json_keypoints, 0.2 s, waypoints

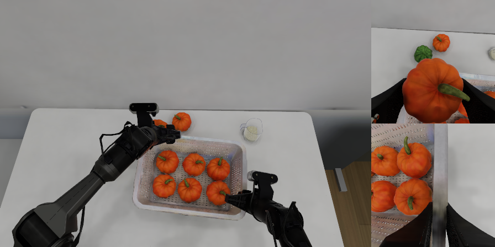R 263 -223 178, 49 23 -84, -6 -95 -29, 14. L 427 41 247, 55 -13 -82, 0 -99 15, 74. Camera 29 -49 1002, 50 1 -87, 4 -100 2
{"right": {"points": [204.7, -250.6, 279.6, 264.2, -207.1, 183.4, 262.1, -239.7, 173.4]}, "left": {"points": [360.1, 55.9, 345.4, 426.6, -5.8, 253.8, 426.7, 87.4, 239.6]}}

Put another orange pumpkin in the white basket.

{"right": {"points": [204.6, -250.8, 279.8, 263.8, -214.2, 181.5, 262.6, -233.3, 175.7]}, "left": {"points": [343.0, 28.1, 340.8, 407.8, -13.9, 245.2, 407.7, 38.7, 236.8]}}
